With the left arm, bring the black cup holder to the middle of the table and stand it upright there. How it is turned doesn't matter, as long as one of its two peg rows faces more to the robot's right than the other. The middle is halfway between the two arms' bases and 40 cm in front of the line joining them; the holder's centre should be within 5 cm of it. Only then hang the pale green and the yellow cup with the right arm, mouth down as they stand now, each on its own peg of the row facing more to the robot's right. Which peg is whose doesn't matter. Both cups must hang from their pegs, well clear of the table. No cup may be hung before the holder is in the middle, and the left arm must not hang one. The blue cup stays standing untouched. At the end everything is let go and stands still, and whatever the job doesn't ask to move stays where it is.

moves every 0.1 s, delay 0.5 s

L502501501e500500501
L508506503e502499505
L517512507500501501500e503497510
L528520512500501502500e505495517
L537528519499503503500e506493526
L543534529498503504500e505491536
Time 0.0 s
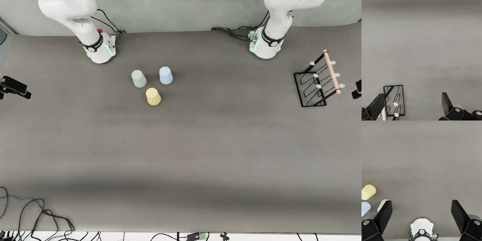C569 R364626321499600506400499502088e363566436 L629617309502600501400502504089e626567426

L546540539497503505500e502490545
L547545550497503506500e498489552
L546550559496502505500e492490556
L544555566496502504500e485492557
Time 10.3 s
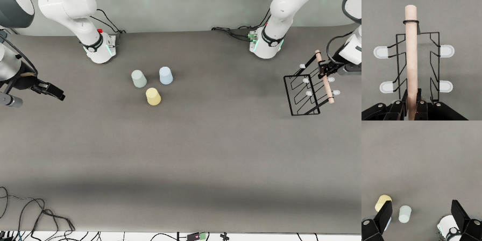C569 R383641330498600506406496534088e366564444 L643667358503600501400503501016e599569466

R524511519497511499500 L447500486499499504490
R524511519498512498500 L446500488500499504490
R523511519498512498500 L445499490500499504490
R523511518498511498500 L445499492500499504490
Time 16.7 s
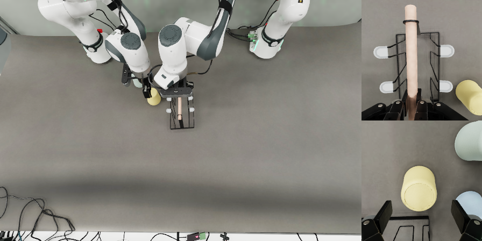C569 R454710373500600502501498600088e381570428 L494690354503600498400503500016e563593447

L500510495502501502490
L501507497
L499503499
L498500500
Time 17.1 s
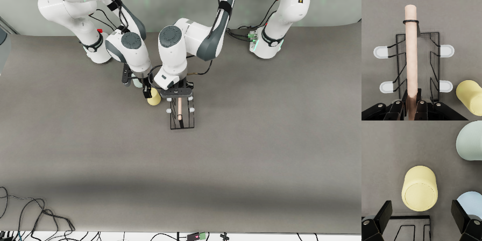C569 R454711372500600500501500600088e381570428 L494691353503600498400503500016e563593447

L497499501
L498499500
L498499500
L498499500
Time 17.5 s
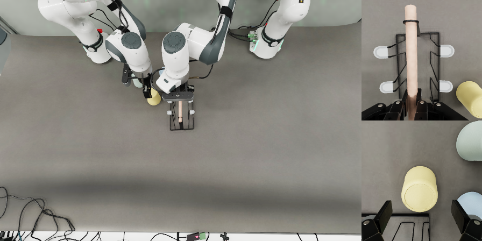C569 R454711372500600500501500600088e381570428 L495694352501600500400501501016e562594446

hold
hold
hold
hold
hold
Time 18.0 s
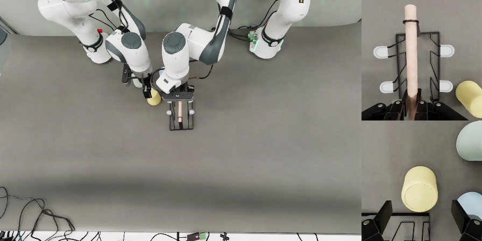C569 R454711372500600500501500600088e381570428 L494694352501600500400501501016e562594446

hold
R500507500 L501499500500500500520
R500515500 L501499500500500500520
R500521500 L501499500500500500540
R501525501 L501500500500500500534
R502523501 L503486501501500500535
